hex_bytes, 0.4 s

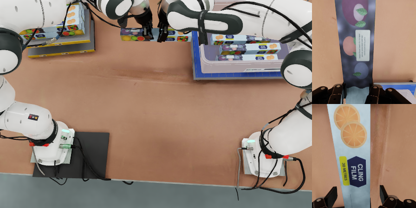R 18 859 644, -25 97 1, -3 0 -100, 78. L -19 863 647, 26 97 0, 3 -1 100, 37. Camera 1142, 0 94 33, 100 0 0

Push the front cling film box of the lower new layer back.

8CA7FC6EB80080080023791084D7B37CF7FD7F3FF6
